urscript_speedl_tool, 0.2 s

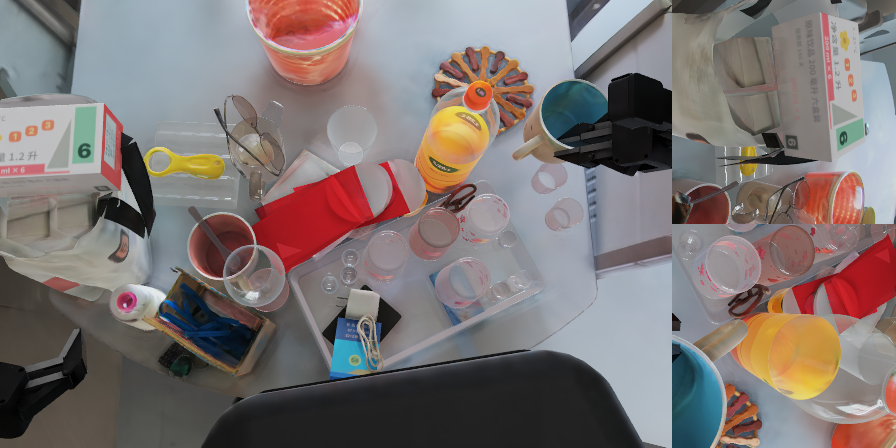R 302 712 270, -54 83 13, 7 -10 99, 9. L -326 641 46, 9 60 80, 99 0 -11, 107. Camera 898, 0 97 23, 100 0 0

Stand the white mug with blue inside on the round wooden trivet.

speedl(in_tool([-0.012, 0.059, 0.009, -0.07, -0.01, 0.12]), a=5) # right
rq_move(255) # right
speedl(in_tool([0.000, 0.000, 0.000, 0.00, 0.00, 0.00]), a=5) # left
rq_move(0) # left
